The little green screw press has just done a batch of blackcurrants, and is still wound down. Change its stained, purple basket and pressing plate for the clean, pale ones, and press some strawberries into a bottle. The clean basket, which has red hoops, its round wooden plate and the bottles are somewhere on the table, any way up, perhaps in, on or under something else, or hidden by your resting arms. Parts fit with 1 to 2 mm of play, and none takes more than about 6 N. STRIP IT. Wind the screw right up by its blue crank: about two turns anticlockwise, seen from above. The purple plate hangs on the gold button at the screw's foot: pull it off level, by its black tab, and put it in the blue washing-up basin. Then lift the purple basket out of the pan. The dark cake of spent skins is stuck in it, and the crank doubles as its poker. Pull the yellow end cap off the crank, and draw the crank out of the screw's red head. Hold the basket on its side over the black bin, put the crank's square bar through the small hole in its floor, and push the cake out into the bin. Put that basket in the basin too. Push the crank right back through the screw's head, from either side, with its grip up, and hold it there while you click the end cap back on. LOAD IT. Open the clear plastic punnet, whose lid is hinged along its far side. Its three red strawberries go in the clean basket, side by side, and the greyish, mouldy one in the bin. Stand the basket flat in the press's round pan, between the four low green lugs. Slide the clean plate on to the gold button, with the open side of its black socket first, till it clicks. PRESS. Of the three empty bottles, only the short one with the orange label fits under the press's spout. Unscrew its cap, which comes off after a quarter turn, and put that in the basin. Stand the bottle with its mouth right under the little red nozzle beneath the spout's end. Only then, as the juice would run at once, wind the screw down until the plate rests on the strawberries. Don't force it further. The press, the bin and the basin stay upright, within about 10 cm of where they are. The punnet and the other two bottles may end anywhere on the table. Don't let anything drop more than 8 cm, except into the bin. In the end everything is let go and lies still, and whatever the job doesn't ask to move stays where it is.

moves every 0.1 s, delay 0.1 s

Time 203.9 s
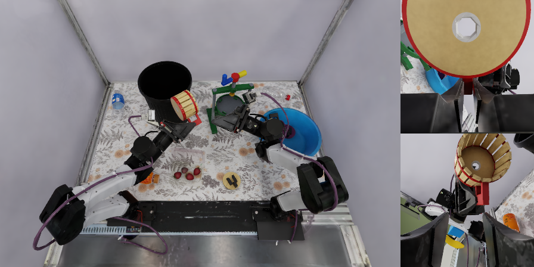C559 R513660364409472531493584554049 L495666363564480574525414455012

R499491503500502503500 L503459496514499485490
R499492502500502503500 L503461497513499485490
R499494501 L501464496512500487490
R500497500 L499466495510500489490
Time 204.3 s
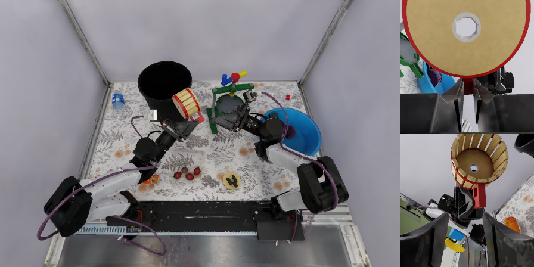C559 R513658365410470533492584554049 L498664364563473573521415451012

L497467494509500490490
L498469494509500491490
L498471494508500491490
L498473495508500492490
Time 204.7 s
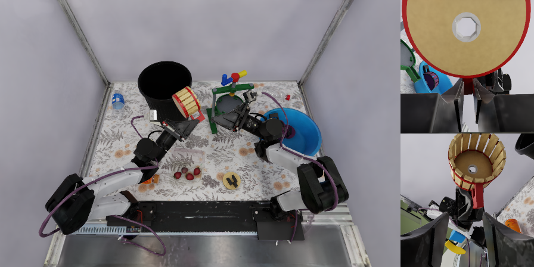C559 R513657365411470534492584554049 L497662363562469572518416449012

L498476495507500493490
L498481497505500495490
L499485498503500496490
L500490499502500498490
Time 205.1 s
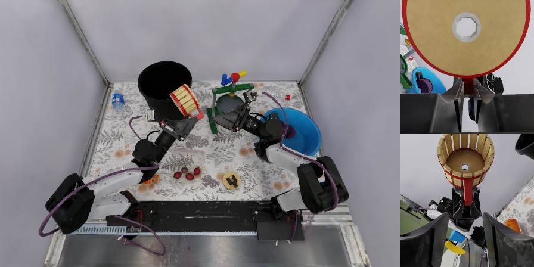C559 R513657365411470534492584554049 L497657362560463571515418445012

L501492500
L501494500
L501496501
hold
